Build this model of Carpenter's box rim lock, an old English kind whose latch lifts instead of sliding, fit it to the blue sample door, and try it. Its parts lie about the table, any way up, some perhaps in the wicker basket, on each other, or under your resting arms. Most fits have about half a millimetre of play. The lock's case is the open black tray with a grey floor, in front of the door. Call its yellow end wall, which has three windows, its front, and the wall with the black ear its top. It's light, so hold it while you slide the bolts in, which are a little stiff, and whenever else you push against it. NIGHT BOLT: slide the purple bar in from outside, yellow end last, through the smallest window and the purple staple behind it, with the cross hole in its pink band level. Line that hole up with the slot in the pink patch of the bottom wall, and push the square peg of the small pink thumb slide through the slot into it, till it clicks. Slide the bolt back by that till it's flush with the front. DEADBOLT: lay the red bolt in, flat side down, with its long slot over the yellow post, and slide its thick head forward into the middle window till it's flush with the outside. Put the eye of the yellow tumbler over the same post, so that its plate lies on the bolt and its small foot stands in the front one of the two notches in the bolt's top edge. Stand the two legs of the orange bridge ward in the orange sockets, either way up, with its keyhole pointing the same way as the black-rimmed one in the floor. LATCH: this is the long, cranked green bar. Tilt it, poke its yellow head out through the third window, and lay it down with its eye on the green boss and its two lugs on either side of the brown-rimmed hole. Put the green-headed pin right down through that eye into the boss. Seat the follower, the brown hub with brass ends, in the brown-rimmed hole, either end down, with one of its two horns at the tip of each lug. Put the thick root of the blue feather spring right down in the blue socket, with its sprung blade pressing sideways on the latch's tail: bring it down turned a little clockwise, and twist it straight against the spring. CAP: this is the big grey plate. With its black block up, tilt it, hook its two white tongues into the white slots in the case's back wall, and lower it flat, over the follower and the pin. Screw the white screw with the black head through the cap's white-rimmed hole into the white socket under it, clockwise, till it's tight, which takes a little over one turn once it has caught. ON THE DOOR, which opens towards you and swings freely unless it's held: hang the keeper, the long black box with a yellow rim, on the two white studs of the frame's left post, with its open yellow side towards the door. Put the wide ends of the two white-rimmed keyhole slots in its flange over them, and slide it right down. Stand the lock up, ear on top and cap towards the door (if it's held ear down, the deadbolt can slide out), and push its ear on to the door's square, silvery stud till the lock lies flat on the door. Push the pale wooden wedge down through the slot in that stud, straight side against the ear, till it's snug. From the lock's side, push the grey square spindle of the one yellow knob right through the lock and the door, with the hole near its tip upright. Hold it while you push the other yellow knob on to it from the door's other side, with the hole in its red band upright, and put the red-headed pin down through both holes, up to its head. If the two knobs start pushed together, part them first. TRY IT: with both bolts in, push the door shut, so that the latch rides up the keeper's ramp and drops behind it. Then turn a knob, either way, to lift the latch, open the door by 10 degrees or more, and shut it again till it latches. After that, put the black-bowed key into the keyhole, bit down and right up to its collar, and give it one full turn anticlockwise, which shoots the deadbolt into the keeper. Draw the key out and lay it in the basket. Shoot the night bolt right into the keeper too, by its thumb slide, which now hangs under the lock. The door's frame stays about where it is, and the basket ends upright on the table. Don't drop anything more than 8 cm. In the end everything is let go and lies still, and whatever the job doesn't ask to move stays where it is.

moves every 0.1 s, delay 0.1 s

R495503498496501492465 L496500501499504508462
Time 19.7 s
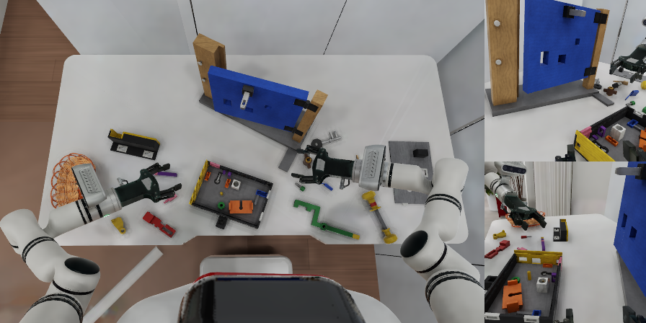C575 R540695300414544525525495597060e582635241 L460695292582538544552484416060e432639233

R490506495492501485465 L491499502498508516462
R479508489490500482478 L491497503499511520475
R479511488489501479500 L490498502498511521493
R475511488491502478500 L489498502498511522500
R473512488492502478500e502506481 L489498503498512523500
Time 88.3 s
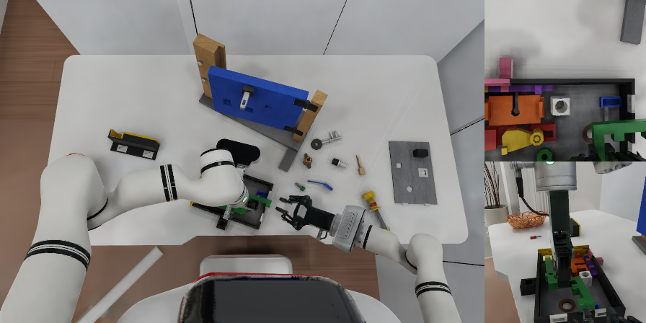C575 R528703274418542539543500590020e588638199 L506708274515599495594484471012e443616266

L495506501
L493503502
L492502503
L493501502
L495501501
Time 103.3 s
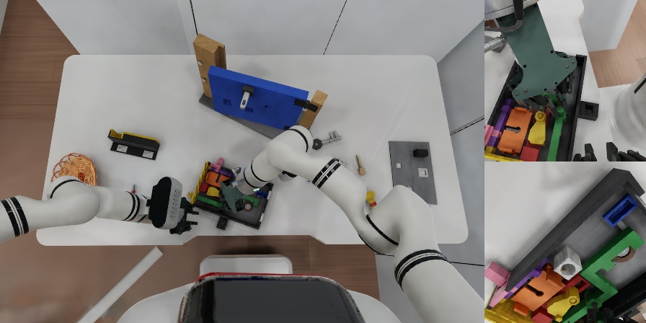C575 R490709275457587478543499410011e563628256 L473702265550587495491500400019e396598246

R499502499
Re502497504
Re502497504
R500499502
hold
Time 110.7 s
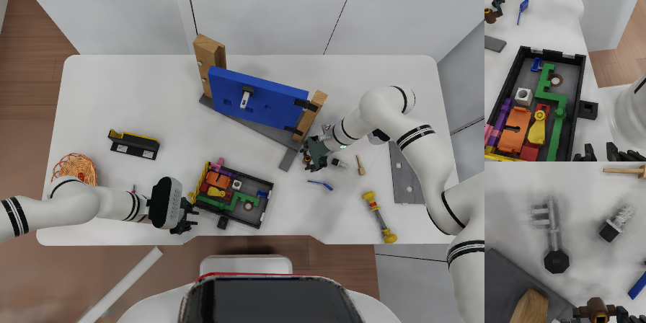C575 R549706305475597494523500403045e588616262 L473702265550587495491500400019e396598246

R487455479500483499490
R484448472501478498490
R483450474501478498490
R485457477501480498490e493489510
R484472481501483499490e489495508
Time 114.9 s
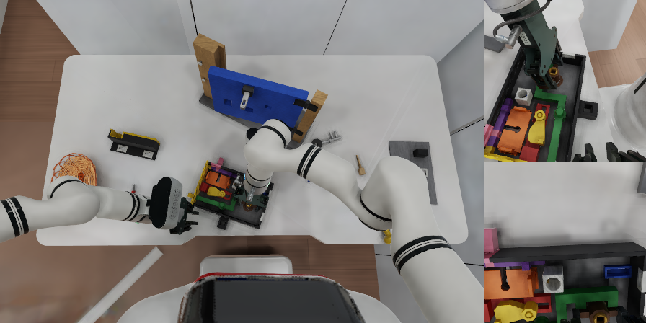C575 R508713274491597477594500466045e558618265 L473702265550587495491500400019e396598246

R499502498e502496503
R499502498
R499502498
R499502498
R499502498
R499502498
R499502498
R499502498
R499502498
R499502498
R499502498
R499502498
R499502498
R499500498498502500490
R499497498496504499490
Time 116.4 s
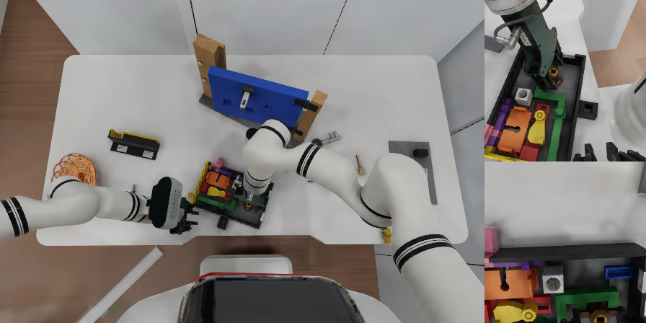C575 R508713274491597476594500465045e557617266 L473702265550587495491500400019e396598246

R499498498498502499490
R499499498
R499500497
R500500498
hold
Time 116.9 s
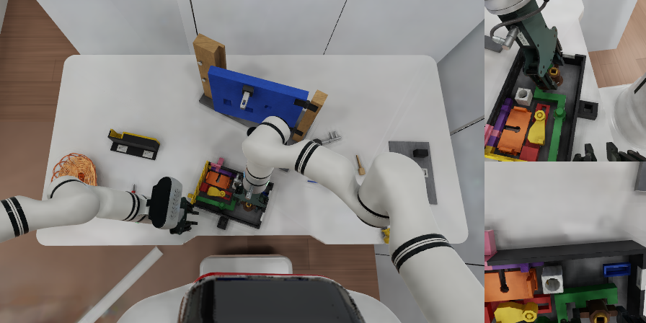C575 R508712274491596475593499463045e556616266 L473702265550587495491500400019e396598246

hold
R500500497
R500500497
hold
hold
hold
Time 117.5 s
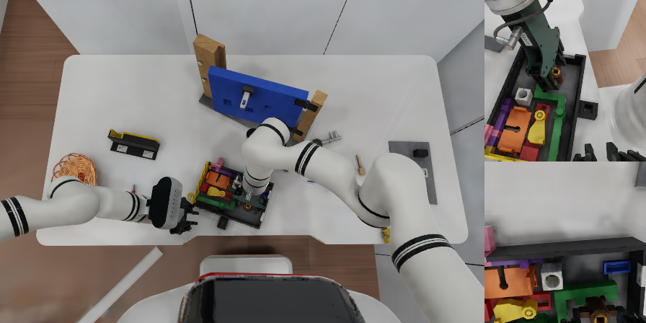C575 R508712273491596474593499463045e557616266 L473702265550587495491500400019e396598246

hold
R501502500
R501504501
R501503501
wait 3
R498502500
R498502500
R498502500
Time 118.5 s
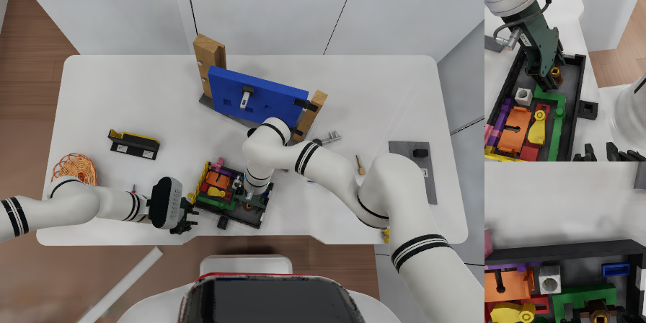C575 R508713273492596474593498463045e556616266 L473702265550587495491500400019e396598246

R498502500
R498502500
R498502500
R498502500
R498502500
R498502500
R498502500
R498502500
R498502500
R498502500
R498502500
R498502500
R498500500
R498499501
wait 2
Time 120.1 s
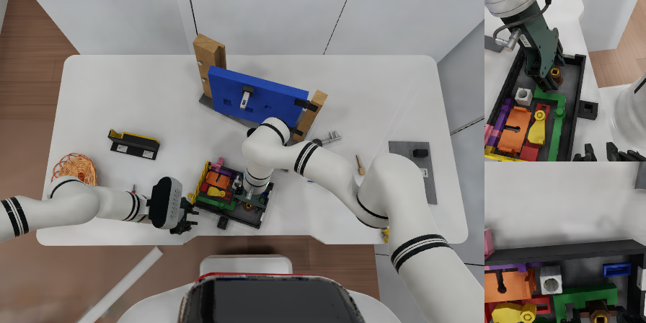C575 R508713273491596474593498463045e556616266 L473702265550587495491500400019e396598246

hold
hold
R499500500
R499501500
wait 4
R500502500
R500502500
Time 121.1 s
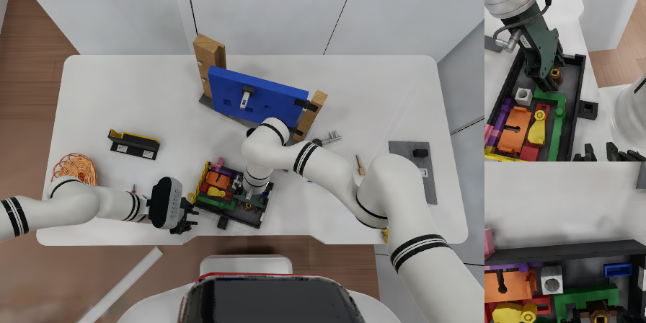C575 R508713274491596474593499463045e556616266 L473702265550587495491500400019e396598246

hold
hold
hold
hold
R500501500500500500514 L502504508499507493500
R500501500500500500507 L505507515498513486500
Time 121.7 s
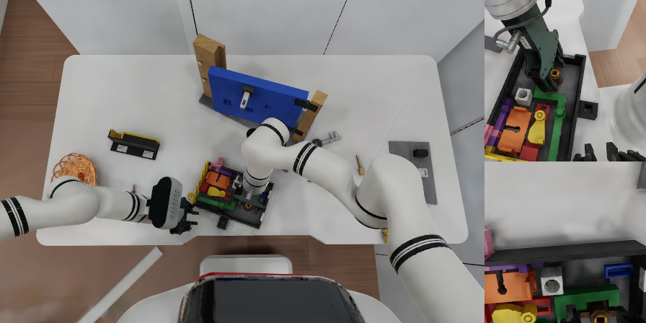C575 R508714274491596474593499463046e556617266 L473702266551586494487501401019e398599246

R500500500500501500505 L511508514494510483500
L516507508493511483500
R502487504 L518509504495509489500
R504474508 L522509499497505493500
R511476511501496499473 L521512496499503496500
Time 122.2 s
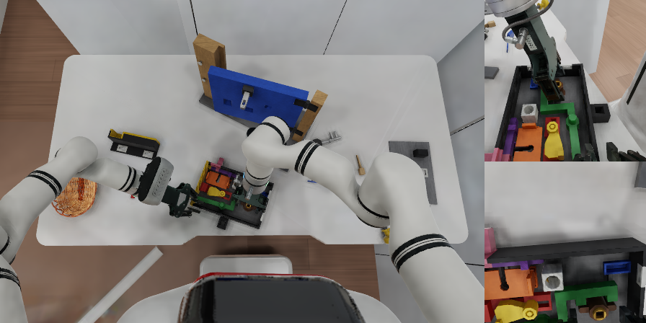C575 R508710274491596474593499463052e557616266 L476708273565572478468501405019e410615250

R517484510503493499473e514486510 L518514496
R530489511506488498484e525488509 L517514495
R541490515509482497500 L515515495
R553492518511479496500 L509508497500500500482
R557492518511477496500 L503502498500500500481
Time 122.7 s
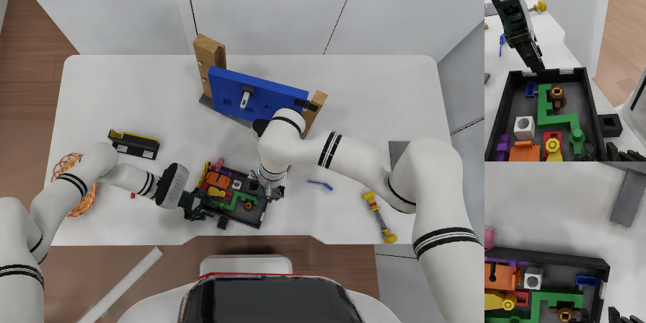C575 R521703278499598483599499487026e568610270 L484714271567571477467501406014e417621251

R558492517511477495500 L500501500500500500492
R555492515511478495500 L500501500500500500493
R549494509510477494500e534496492 L500500500500500500493
R544496505510477492500e527499491 L500500500500500500493
R538499497508477490500
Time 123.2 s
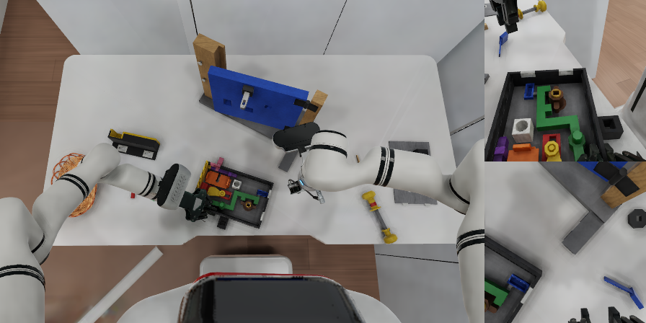C575 R547699283511599504594488531026e587605268 L485714270567571477467500406008e417621251

R533499494508477489500
R529498493508476490500
R528498492507476490500
R524499494507481491500
R519499496506484492500e510516487
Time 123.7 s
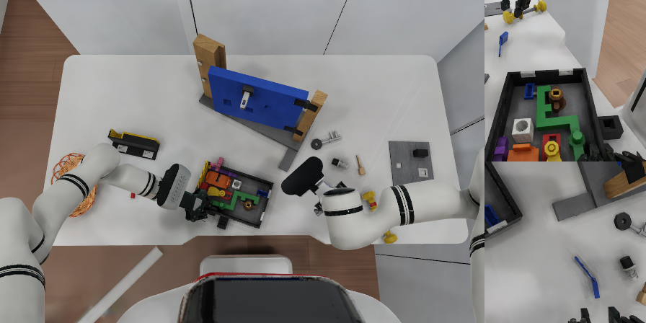C575 R563699279524594525568466565026e592605266 L485714270567571477467500406008e417621251

R509499498503491496500e509515488
R503501496
hold
hold
hold
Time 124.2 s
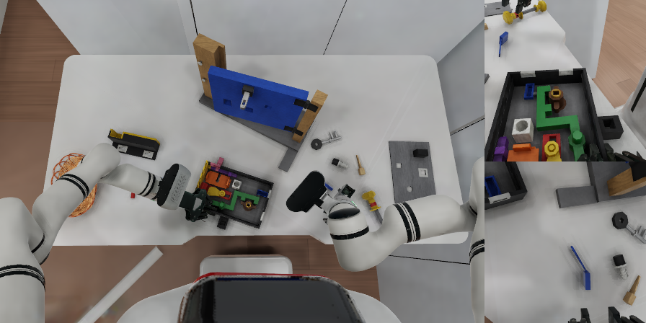C575 R566699278526592531558460571026e594609263 L485714270567571477467500406008e417621251

R497512508
R495523516
R495526516e498519489
R495525513e500522486
R499522507
R500518505
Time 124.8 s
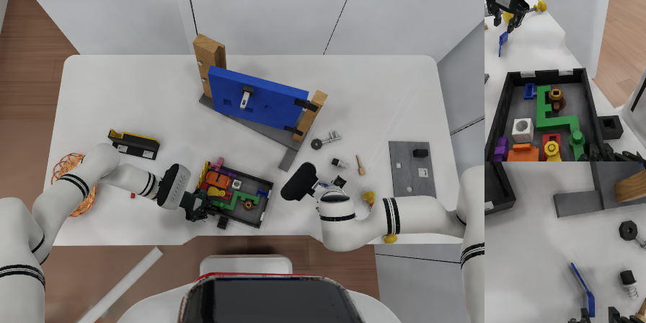C575 R565709286526591531558459570026e593615259 L485714270567571477467500406008e417621251

R502516505
R504516504e503514487
R502510501500500500474e503512488
R501505497500502501474
R500501499500500500487
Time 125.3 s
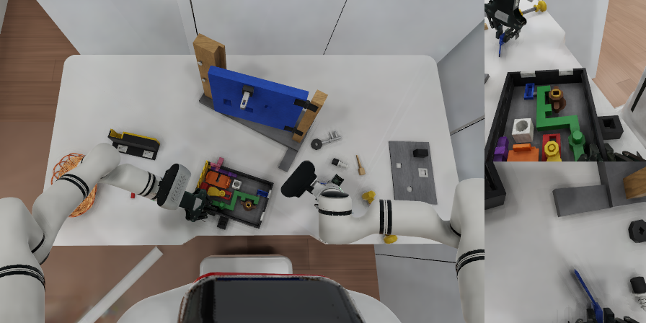C575 R566716288526591531559460570010e593619256 L485714270567571477467500406008e417621251

R500501500500500500493
R500501500500500500493
R500500500500500500493
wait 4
R500488499
R500475499
R496475502499500500493
R493482502498499501493
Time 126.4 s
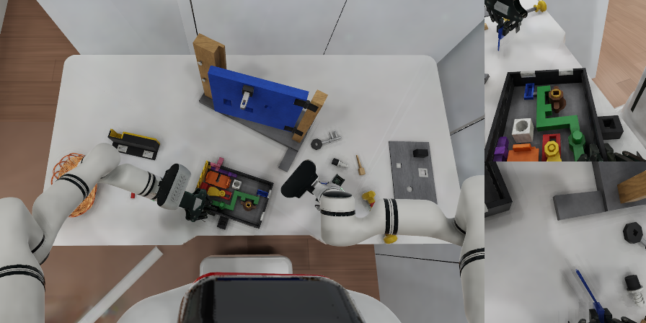C575 R565710287525592531559461571007e594617257 L485714270567571477467500406008e417621251

R478489498495497503493e493500504
R469494496493496504493e486504505
R451496493490494506493
R441495492488493507493
R434493492488492509493
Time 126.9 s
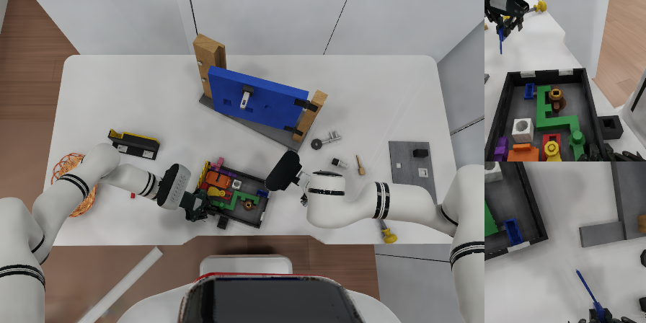C575 R549706286516597520556474579007e587616261 L485714270567571477467500406008e417621251

R435494490487492509493e463503508
R444495491489493507493e466504504
R455497490491494505493
R470501493494496504493
R481505496496498503493
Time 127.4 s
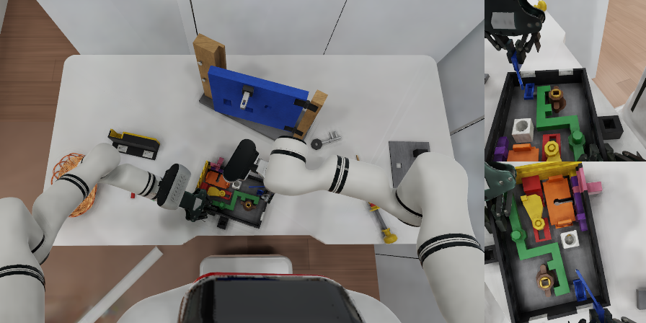C575 R522704284502600503547497588007e571617266 L485714270567571477467500406008e417621251

R492514497
R495520499
R498513498
R499503498
hold
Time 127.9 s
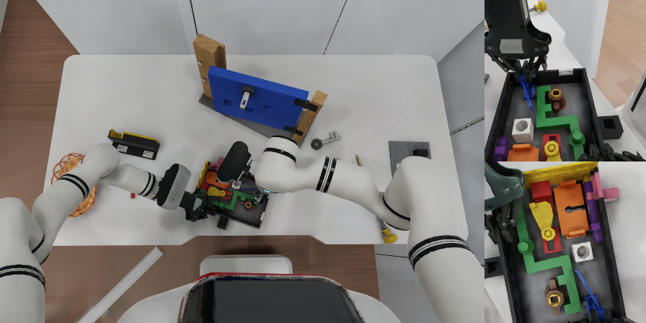C575 R518710284500600500547500588007e567619265 L485714270567571477467500406008e417621251

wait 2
R500500500501500500493
R501500500502501500493
R501504499
R501507500
R500509500
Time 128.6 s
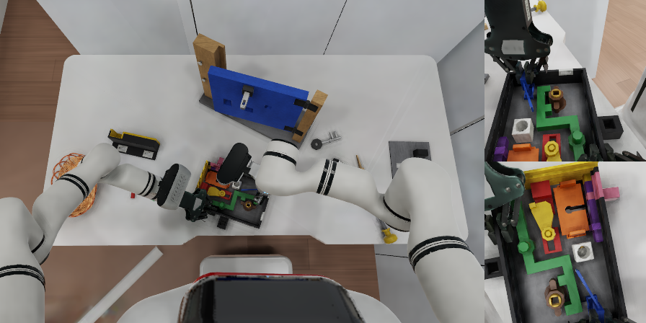C575 R518711283500600502547499588007e568619264 L485714270567571477467500406008e417621251

R499508499
R500505499
R500502500501496500493e502495504
R500501500501492500493e502493506
R500500500500491501493
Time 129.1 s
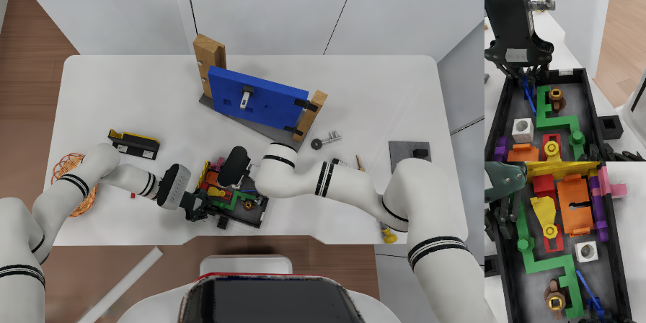C575 R518713283500600502543498590007e567619264 L485714270567571477467500406008e417621251

R500500500500491500493
R500502500500495500493
R499504500
R500506500
R500507500
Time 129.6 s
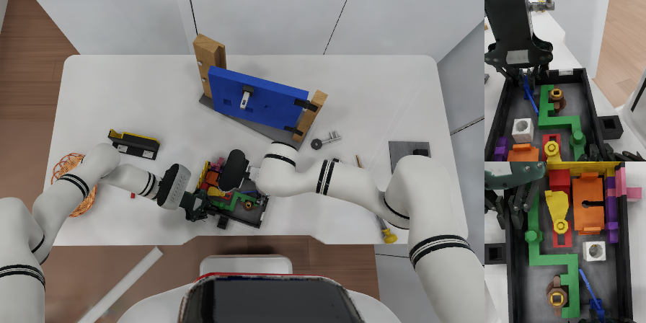C575 R518714283499600502534499594007e567618265 L485714270567571477467500406008e417621251

R500504500
hold
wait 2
R500501500501500500514 L500500500500500500514
R500501500501500500507 L500500500500500500509
L500500500500500500506
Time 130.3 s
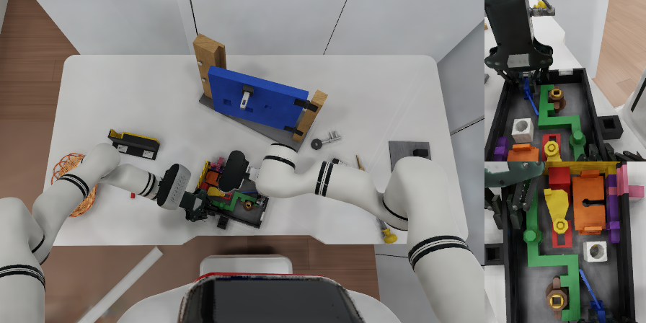C575 R518716283499600502534498594012e567619265 L485714270567571477467500406013e417621251

hold
hold
hold
hold
R500487499 L491491503
R501473499 L482481506
